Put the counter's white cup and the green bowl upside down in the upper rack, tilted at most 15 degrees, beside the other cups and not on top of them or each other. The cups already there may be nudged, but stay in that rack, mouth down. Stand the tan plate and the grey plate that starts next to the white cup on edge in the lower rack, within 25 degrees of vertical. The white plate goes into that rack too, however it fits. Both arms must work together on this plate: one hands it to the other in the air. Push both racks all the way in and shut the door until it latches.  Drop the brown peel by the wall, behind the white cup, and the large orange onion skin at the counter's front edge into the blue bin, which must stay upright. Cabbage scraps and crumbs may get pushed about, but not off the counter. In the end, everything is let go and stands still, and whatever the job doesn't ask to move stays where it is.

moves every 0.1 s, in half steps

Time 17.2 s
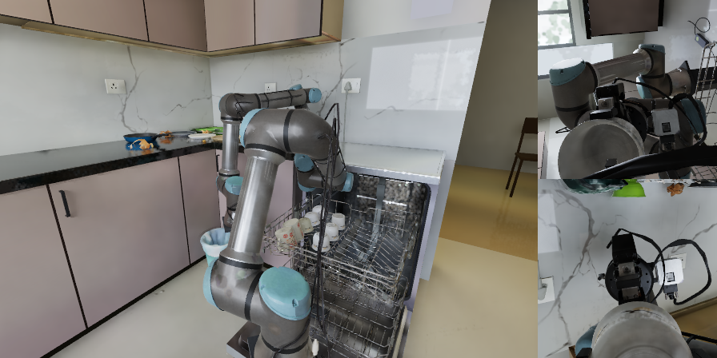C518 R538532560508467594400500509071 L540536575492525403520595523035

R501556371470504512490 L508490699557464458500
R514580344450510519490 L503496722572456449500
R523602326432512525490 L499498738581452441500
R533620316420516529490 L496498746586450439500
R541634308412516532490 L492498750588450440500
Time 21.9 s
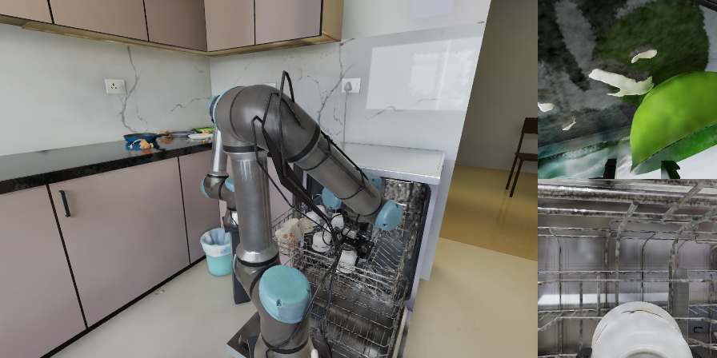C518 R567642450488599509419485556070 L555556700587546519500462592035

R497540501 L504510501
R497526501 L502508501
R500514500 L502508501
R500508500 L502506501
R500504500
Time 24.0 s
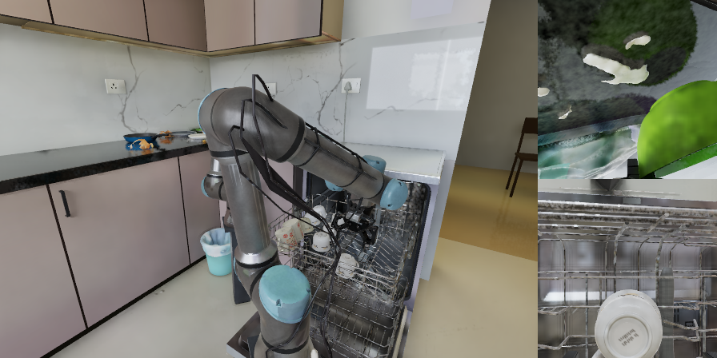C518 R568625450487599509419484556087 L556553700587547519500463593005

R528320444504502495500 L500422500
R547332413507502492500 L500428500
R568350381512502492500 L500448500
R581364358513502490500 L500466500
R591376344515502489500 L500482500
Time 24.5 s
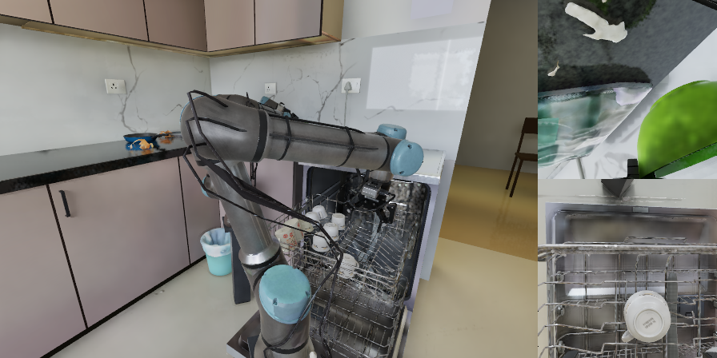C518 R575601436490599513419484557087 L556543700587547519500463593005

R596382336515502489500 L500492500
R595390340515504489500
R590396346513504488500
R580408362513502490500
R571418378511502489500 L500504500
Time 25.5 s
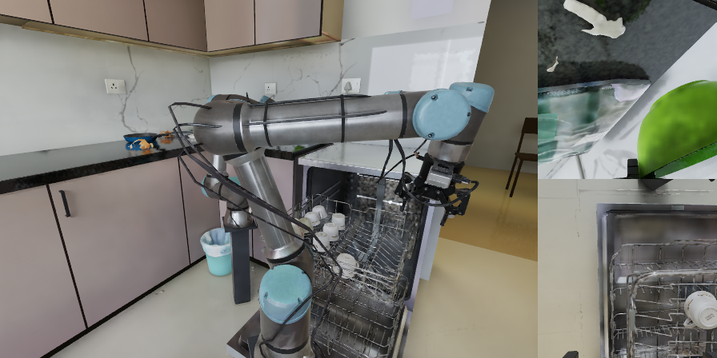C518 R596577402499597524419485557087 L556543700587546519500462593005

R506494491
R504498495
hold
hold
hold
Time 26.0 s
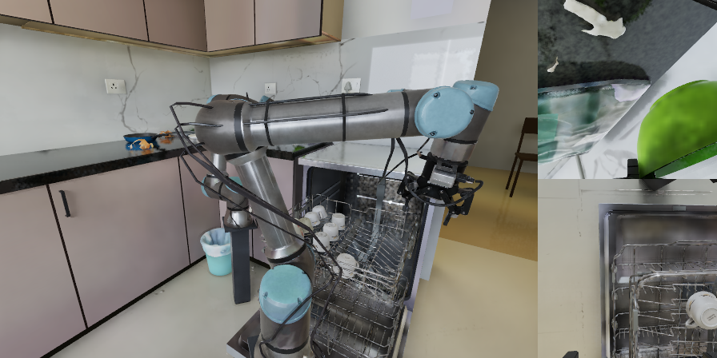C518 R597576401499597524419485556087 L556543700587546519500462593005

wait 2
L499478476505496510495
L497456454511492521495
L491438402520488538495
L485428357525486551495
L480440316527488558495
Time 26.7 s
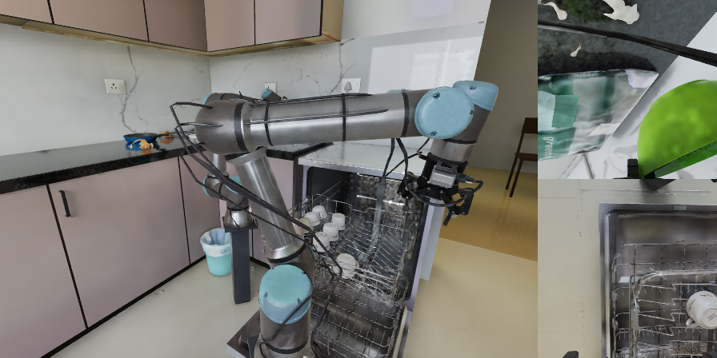C518 R597576401499597524419485556087 L556537691579556525502457590005

L473454288527490562495
L472474270525492561495
L468488262524494559495
L469502260523498556495
L472510259521500556495
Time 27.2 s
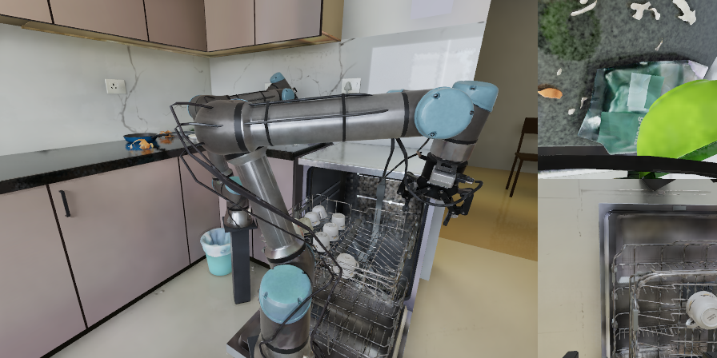C518 R597576401499597524419485556087 L553533656557574536513449585005

L475518261522502554495
L477522261521504551495
L478526264522506549495
L478528264522508547495
L478530266526510544495
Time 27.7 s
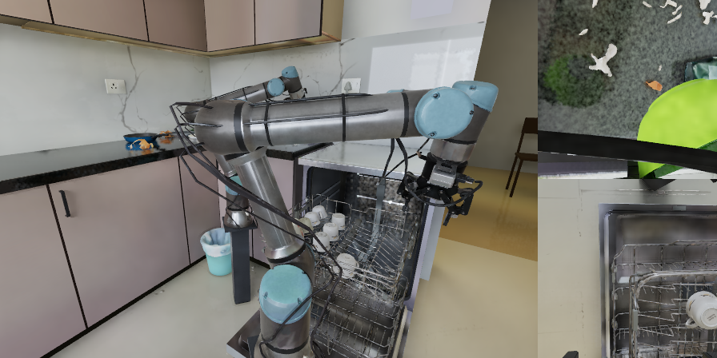C518 R596576401499597524419485556087 L551538619535584542530447580005

L478528266526512543495
L477530268530514540495
L475532267532516538495
L477536268536516535495
L480538267537518536495
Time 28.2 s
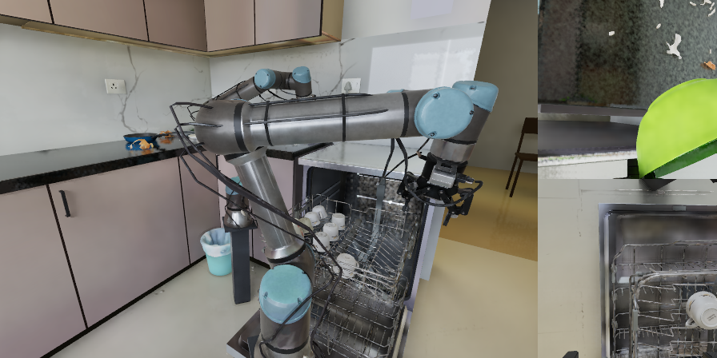C518 R596576401499597524419485556087 L548543584520583552547445569005

L481542267540518535495
L484546266541520533495
L488554268543520534495
L492562267543522534495
L502574271543524538495
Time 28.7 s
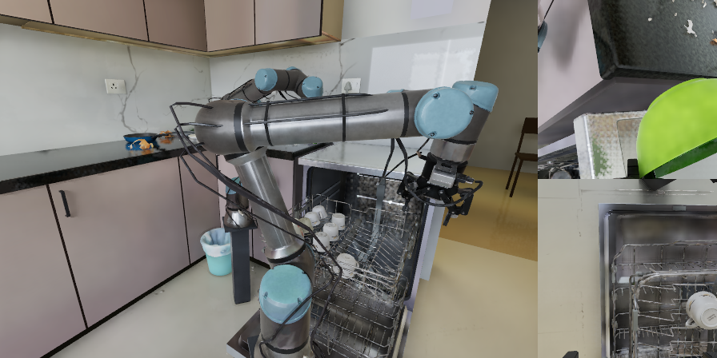C518 R596576401499597524419485556087 L547551549511573567564443552005

L509584274542528540495
L522602285541532544495
L533616294539534548495
L553636315536538555495
L571654335534540561495
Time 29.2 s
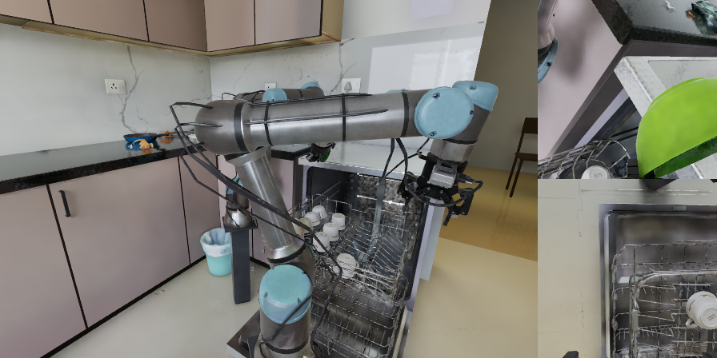C518 R596576401499597524419485556087 L550564520508561579581450530005

L594668365534542567495
L609680390534542571495
L631682429535542574495
L646682461537542575495
L656678492538542573495
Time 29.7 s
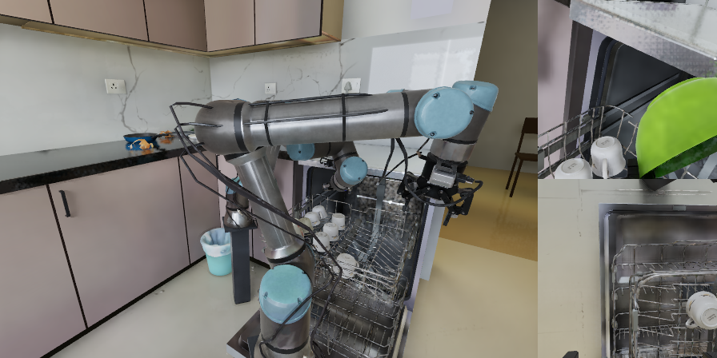C518 R596576401499597524419485556087 L568592502507547588599483501005

L661674516539542571495
L647668530538538567495
L633662539536536561495
L604658541530528548495
L581656540522522537495
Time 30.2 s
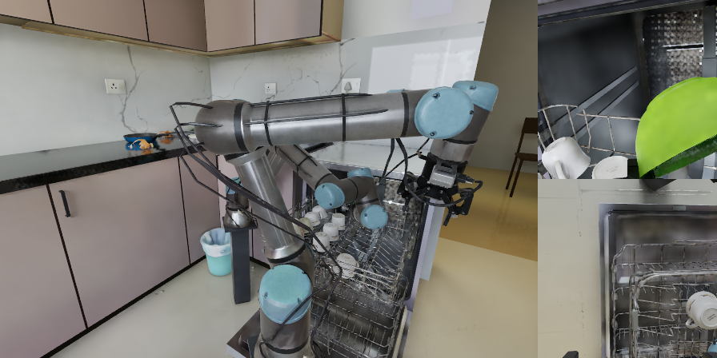C518 R597576401499597524419485556087 L587614505511533594597515483005

L557646535514514525495
L539636532509508514495
L525612525505504509495
L514594518
L508574514
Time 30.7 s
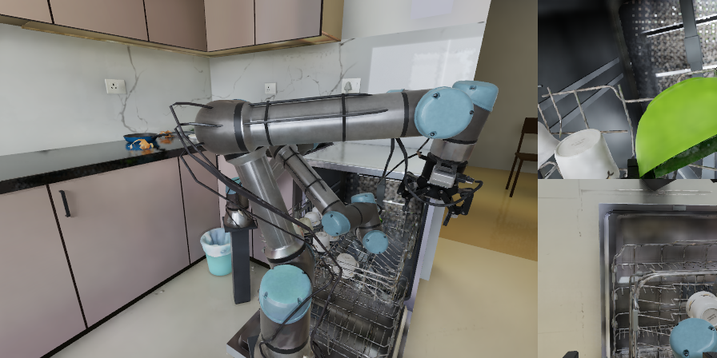C518 R597576401499597524419485556087 L595636509513528595594526479005

L505560509
L502542505
L501528503
L501516503
L499510502
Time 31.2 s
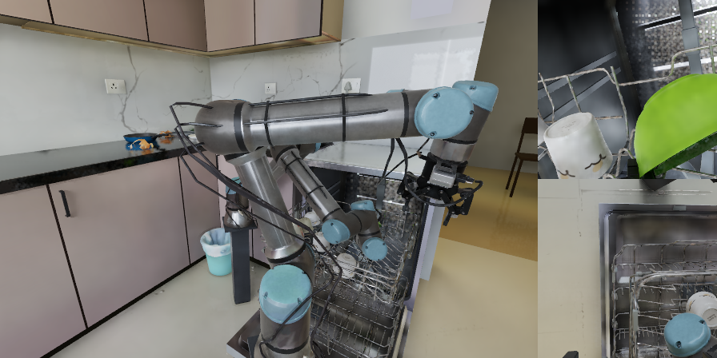C518 R597576401499597524419485556087 L595641510514528595594527479005

L499506502
L499504502
hold
hold
L499500502500500500521
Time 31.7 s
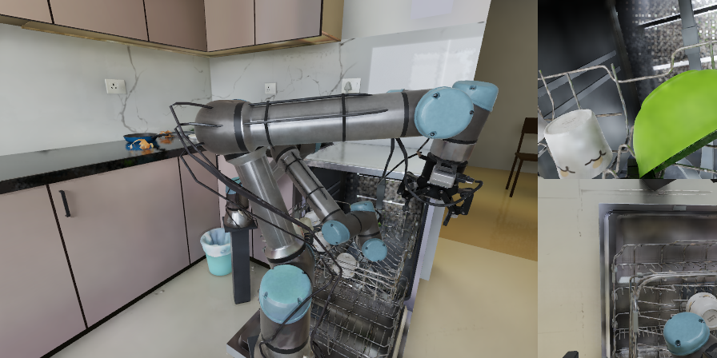C518 R597576401499597524419485556087 L595642510514528595594527478005

L499500502500500500521
L499500502500500500521
L500500500500500500521
L496502483500500500513
L494504466
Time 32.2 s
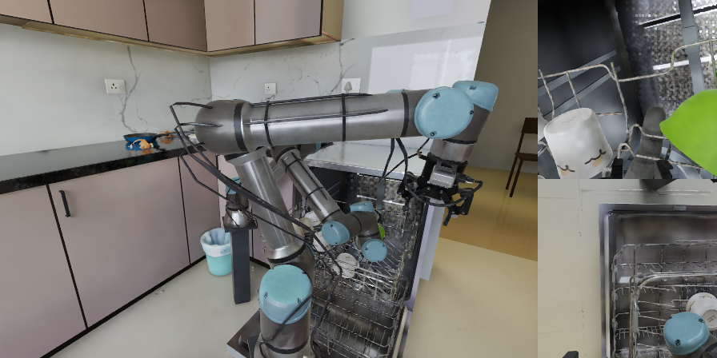C518 R597576401499597524419485556087 L595642510514528595594527479026

L491502445
L490500427
L490486427494498500500
L489474429489496502500
L491452445474492505500
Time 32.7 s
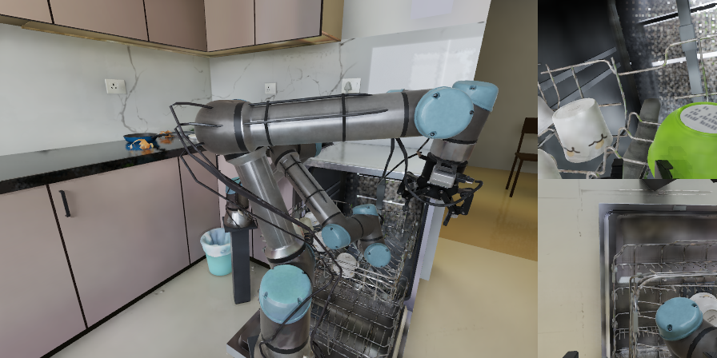C518 R597576401499597524419485556087 L594642501513530595594527479026

L493434458462490509500
L496428471456488509500
L497428480456488509500
L499446487466492506500
L498462493477494504500
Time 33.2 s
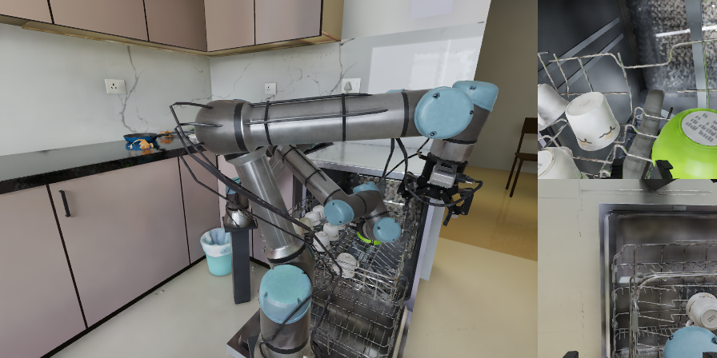C518 R597576401499597524419485556087 L593633496506548587594527479026

L500476496486498503500
L501486498493498502500
L500490500
L500492500
L500494500
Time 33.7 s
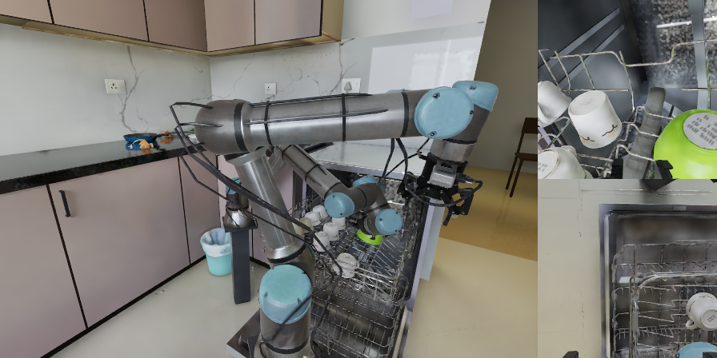C518 R597576401499597524419485556087 L593631496505552585594527479026

L501496498
hold
hold
hold
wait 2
R500500500500500500460 L477486519496502505496
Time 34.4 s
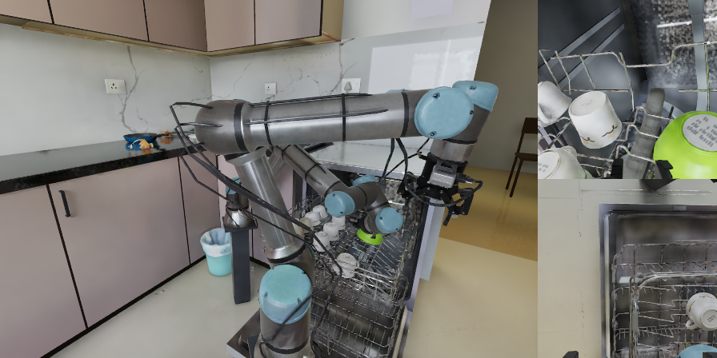C518 R597576401499597524419485556087 L593631496505552585594527479026

R500500500500500500460 L455472538491502512500
R500500500500500500460 L417448570482504519500
L386428595475504525490
R500500500500500500460 L362412616469504531500
R500500500500500500460 L347404629463506533500
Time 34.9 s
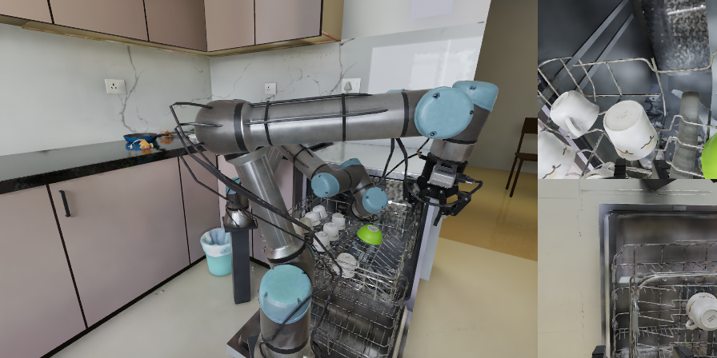C518 R597576401499597524419485556050 L580622506500560580591533474020

R500500500500500500460 L337400636461508534500
R500500500500500500460 L331398640459508533504
R500500500500500500460 L331400642459510533506
R500500500500500500467 L328400643459510533506
R500500500500500500481 L330402644458510531506
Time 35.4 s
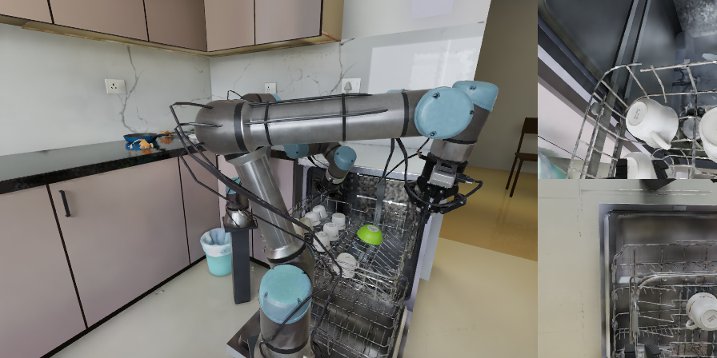C518 R597576401499597524419485556007 L556606527492575566583542463021

R500500500500500500491 L329402646458512531500
R500500500500500500494 L329404646459512529500
L330404648457514528500
L330406650457514526500
L331408653458514524500
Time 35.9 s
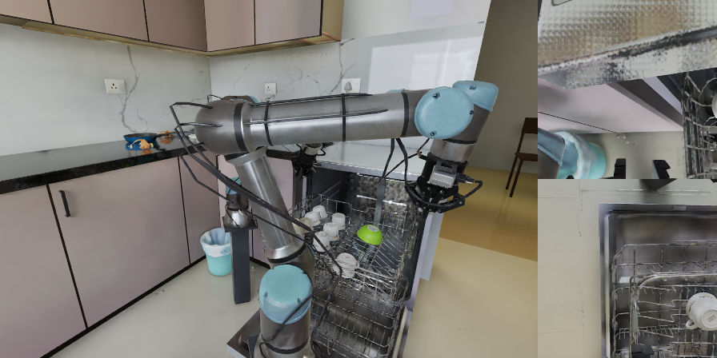C518 R597576401499597524419485556000 L531591549483585549573544448022

R473514513498500499500 L332410655459516523500
R447530525496500500500 L334414656460516521500
R406554543492500499500 L337416660462518520500
R374572558488500497500 L338418662464518516500
R348586570486500499500 L339418665466518515500
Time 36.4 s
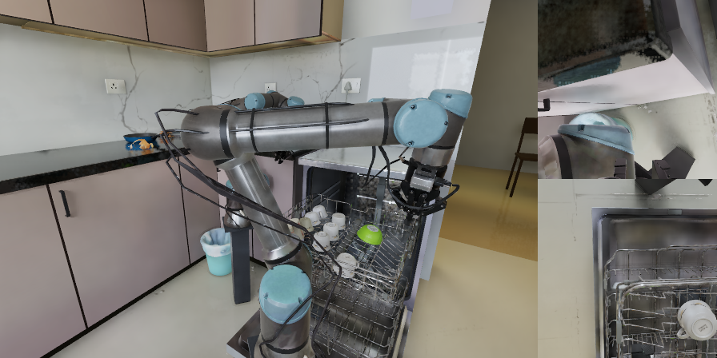C518 R587582406499598521419487557000 L506577573477592533564540434022

R333596574484500498500 L338420667470520512500
R326600578484500498500 L338420667475520509500
R323604579482500497500 L336422668477522508500
R321604580482498497500 L336422668484524507500
R319604579483498495500 L334424667487526506500
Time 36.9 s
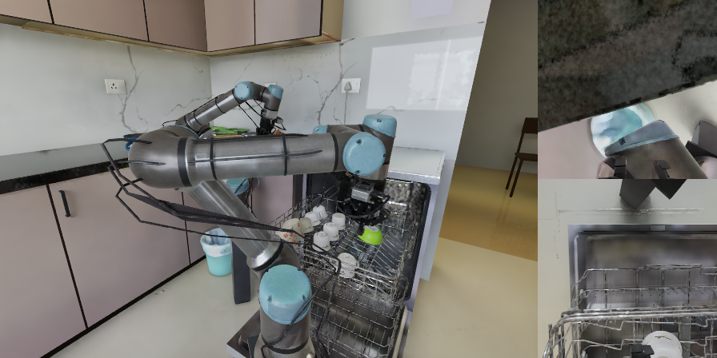C518 R561596418500599512418493557000 L483565598475594523554533423022

R324604577484498496500 L332426666494528504500
R330604573484500496500 L330426665499528504500
R356608562486500497500 L329430667503530503500
R379614551488500497500 L328434671507530503500
R413620535492500499500 L324442676510534502500
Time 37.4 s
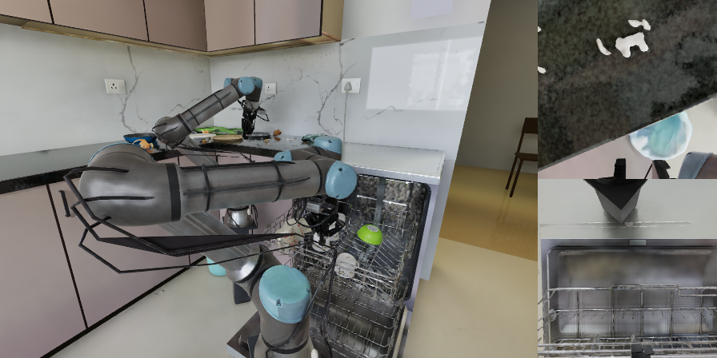C518 R538612429502600505418499557000 L460555622478594525542532415022

R442626522 L319448683514536501500
R465614512 L320464685517538500500
R480602507 L319480689518540498500
R489572502 L334504678519540497500
R493548502 L349524662519540495500
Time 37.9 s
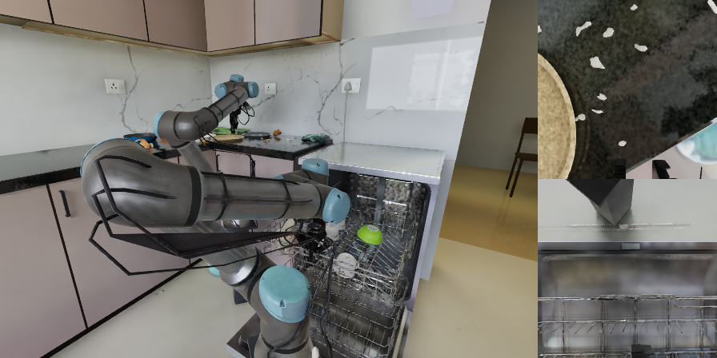C518 R532628431502600503418500557000 L439551647485593534528537411022

R496526500 L377536632517534496500
R498514499 L407544601513528494500
R500508500 L440536567508520497500
R500504500 L465526540505512498500
L483518521503508499500
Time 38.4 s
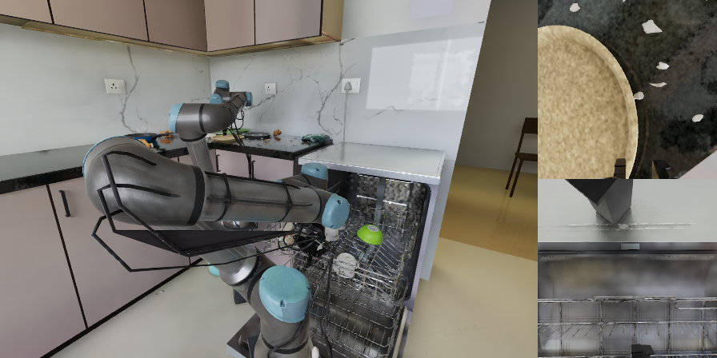C518 R532630431502600503418500557000 L426556661492591541517542411022

L491510512
L496506505
L499504504
L499504502
hold
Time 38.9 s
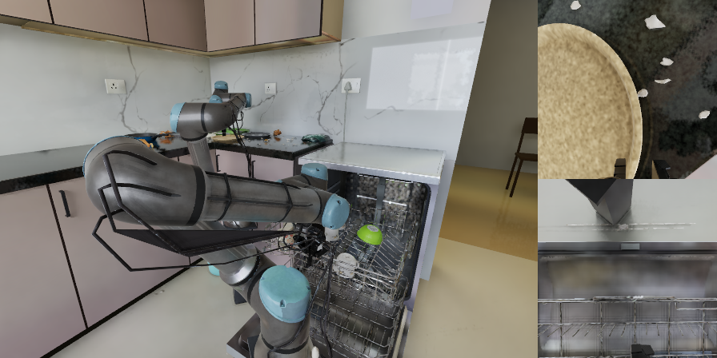C518 R532631431502600503418500557000 L425556662493591542515542411022

hold
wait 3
R509498514 L511512511
R521498528 L522526521
R531500542 L526534527
R538500551 L525540529
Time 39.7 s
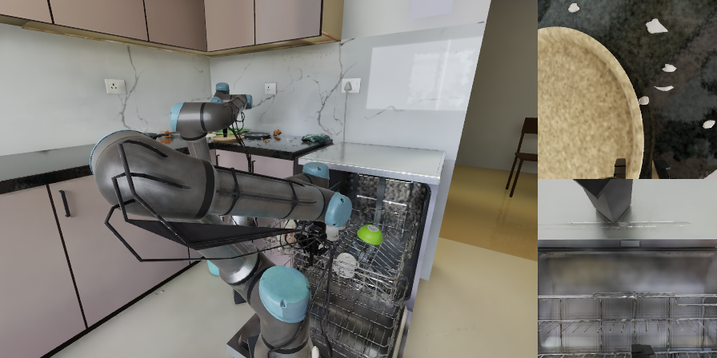C518 R534630433501600503418500557000 L427559664493591542516542411022

R548502568504500495500 L519540529
R559502585509500493500 L513540527
R577502612516500487500 L506538522
R592502633521500485500 L503538520
R603502650526500482500 L500528515
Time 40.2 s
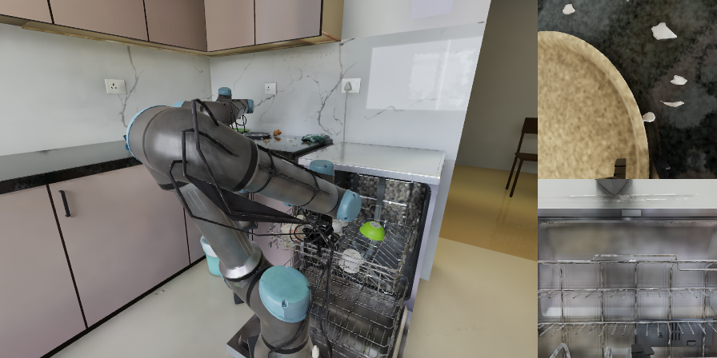C518 R543631447506600508418500557000 L429565668493591542516542411022

R610502659529500481500 L500520511
R614504665530500479500 L500510506
R615504667530500479500 L499506502
R615504667530500477500
R615504667530500479500
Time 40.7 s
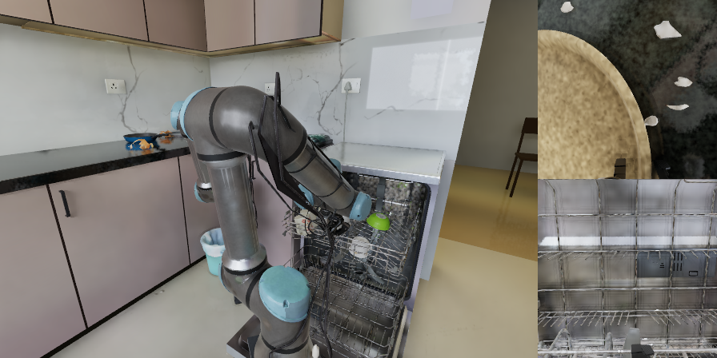C518 R560631471516596522418500558000 L429567669493590542516543411022

R615502667530500479500
R615502667530500479500
R615502667529500481500
R615502667529498481500
R615502667527498480500
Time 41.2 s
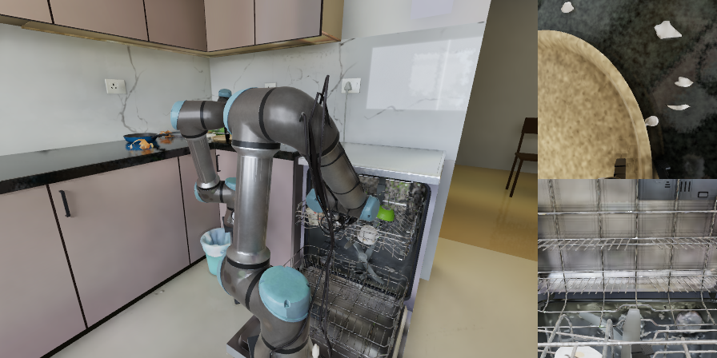C518 R578631496526590536418500558000 L429567669493590542516543411022

R615502667526498482500
R611502661526500482500
R606502653524500483500
R593504635520500486500
R581504617518500488500
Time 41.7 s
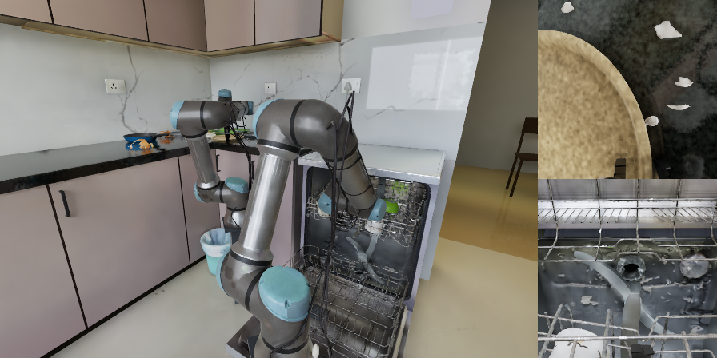C518 R594631519533582547418500557000 L429567669493590542516543411022

R562502593514500491500
R549502573511500494500
R536502555509500495500
R529502541506500496500
R522502532
